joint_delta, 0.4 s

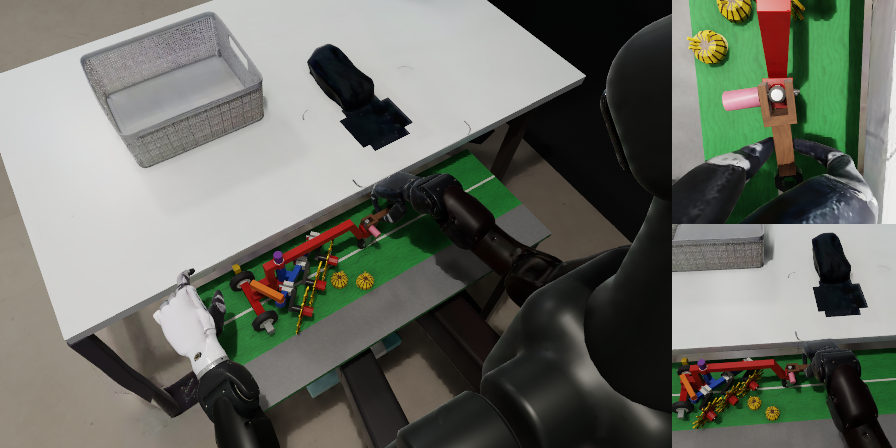R joints -33 9 8 18 -93 14 51, 489 -33 -43, 1 21 -98, 100 4 2, 13, tips 0 92 166, -1 128 182, -14 93 121, -32 100 124, -51 106 119. L joints -1 37 -3 -3 25 8 13, 450 362 72, 73 -43 -52, 68 40 62, 51, tips -4 89 165, -5 159 169, 12 111 112, 28 109 113, 48 110 110. Camera -14 345 882, 48 -26 -84, -47 -88 0

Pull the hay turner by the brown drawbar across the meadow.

R521482488464499501510487t500500500i500500500 L500500500500500500500505t500500500i500500500m500500500r500500500l500500500
